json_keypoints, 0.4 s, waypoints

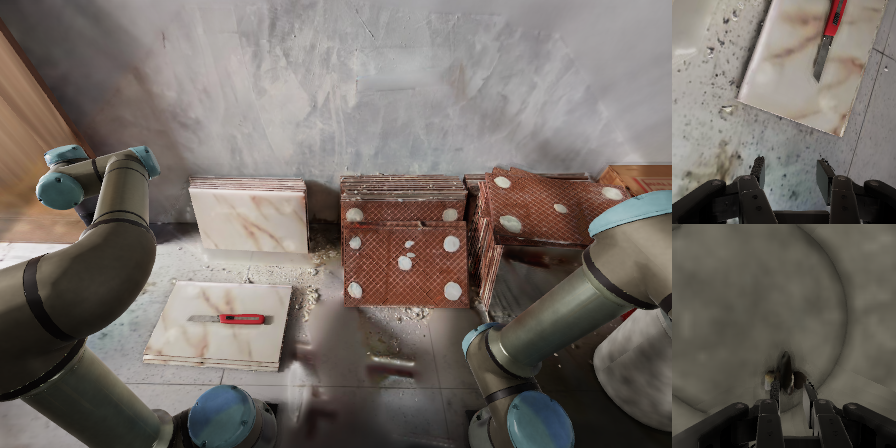R 208 -691 56, -9 30 -95, -37 88 31, 24. L 371 691 218, -28 -9 -96, -91 -29 29, 49. Camera -128 58 930, 67 4 -74, 4 -100 -3
{"right": {"points": [219.2, -726.7, 169.6, 216.2, -710.2, 48.8, 200.1, -671.9, 62.4]}, "left": {"points": [404.4, 702.3, 332.3, 339.4, 681.1, 227.7, 402.6, 701.6, 207.4]}}

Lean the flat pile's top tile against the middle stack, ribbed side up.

{"right": {"points": [221.7, -755.5, 296.5, 218.8, -739.0, 175.7, 202.6, -700.6, 189.3]}, "left": {"points": [404.2, 702.3, 332.4, 339.5, 681.0, 227.7, 402.6, 701.5, 207.5]}}
